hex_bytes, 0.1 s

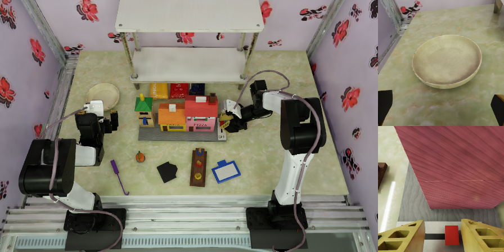R 136 901 521, -79 61 -1, -1 1 100, 31. L -345 862 541, -20 38 90, 98 16 14, 93. Camera 952, 0 87 49, 100 0 0

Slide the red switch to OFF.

8017C47F8800800800AC1800800800800800800000
